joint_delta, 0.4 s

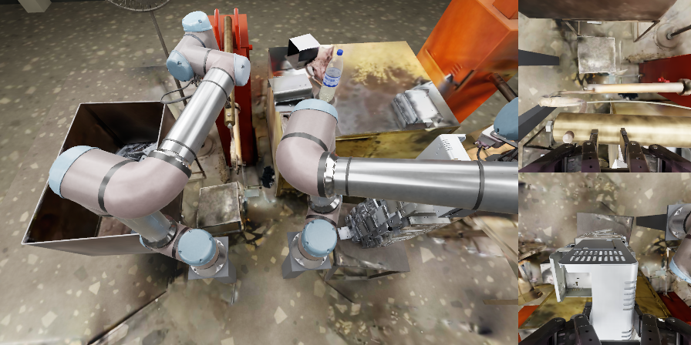R joints -24 -109 84 -60 -73 -111, 74 -568 475, 32 -5 -95, 7 100 -2, 50. L joints 66 -88 85 -91 -99 67, 520 85 366, 1 -18 -98, 100 0 1, 30. Camera -181 8 1013, 50 -3 -87, -7 -100 0

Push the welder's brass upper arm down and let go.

R485499503507502480459 L501502464534500501501
